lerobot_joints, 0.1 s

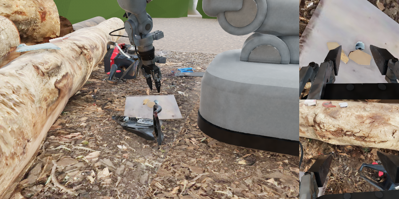R joints 43 10 -104 116 79 -12 2, 494 -232 382, 63 44 -64, 57 -82 1, 79. L joints -19 -84 117 -91 -50 16 14, 269 -27 88, -14 -22 -97, -84 54 -1, 50. Camera -86 1045 444, 31 -89 -34, -94 -33 0
{"right_j1.pos": 43.0, "right_j2.pos": 9.8, "right_j3.pos": -103.9, "right_j4.pos": 116.2, "right_j5.pos": 79.4, "right_j6.pos": -12.3, "right_j7.pos": 2.2, "right_grip.pos": 77, "left_j1.pos": -19.4, "left_j2.pos": -84.4, "left_j3.pos": 116.5, "left_j4.pos": -90.9, "left_j5.pos": -49.6, "left_j6.pos": 16.4, "left_j7.pos": 13.6, "left_grip.pos": 49}

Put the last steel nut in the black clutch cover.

{"right_j1.pos": 43.0, "right_j2.pos": 9.8, "right_j3.pos": -103.9, "right_j4.pos": 116.2, "right_j5.pos": 79.4, "right_j6.pos": -12.3, "right_j7.pos": 2.2, "right_grip.pos": 78, "left_j1.pos": -17.7, "left_j2.pos": -86.2, "left_j3.pos": 117.7, "left_j4.pos": -89.6, "left_j5.pos": -48.1, "left_j6.pos": 17.4, "left_j7.pos": 13.6, "left_grip.pos": 34}
